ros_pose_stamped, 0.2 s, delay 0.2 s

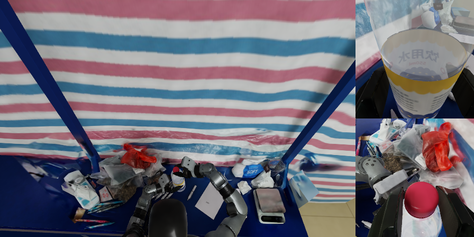R 339 -10 241, 25 89 -39, 96 -27 1, 32. L 341 -20 110, 38 -91 -17, -92 -39 2, 60. Camera -93 -28 1095, 67 0 -74, -3 -100 -2
right_pose: {position: {x: 0.3390, y: -0.0095, z: 0.2408}, orientation: {x: -0.662, y: -0.506, z: -0.442, w: 0.333}}
right_gripper: {position: 0.0316}
left_pose: {position: {x: 0.3407, y: -0.0205, z: 0.1096}, orientation: {x: 0.639, y: -0.418, z: 0.534, w: 0.363}}
left_gripper: {position: 0.0605}

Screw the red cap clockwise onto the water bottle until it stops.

right_pose: {position: {x: 0.3380, y: -0.0108, z: 0.2352}, orientation: {x: -0.730, y: -0.404, z: -0.483, w: 0.266}}
right_gripper: {position: 0.0000}
left_pose: {position: {x: 0.3437, y: -0.0197, z: 0.1166}, orientation: {x: 0.681, y: -0.332, z: 0.588, w: 0.283}}
left_gripper: {position: 0.0194}
